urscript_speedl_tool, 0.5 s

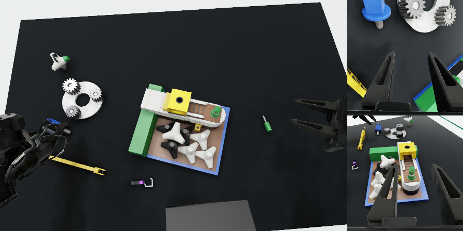R 255 409 137, -93 11 36, 36 -1 93, 36. L -311 574 136, 6 81 58, 57 -51 65, 37. Camera 677, 0 95 30, 100 0 0

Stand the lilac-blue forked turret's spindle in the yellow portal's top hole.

speedl(in_tool([0.000, 0.000, 0.000, 0.00, 0.00, 0.00]), a=5) # right
rq_move(157) # right
speedl(in_tool([0.063, -0.072, 0.055, 0.08, 0.02, 0.03]), a=5) # left
rq_move(154) # left
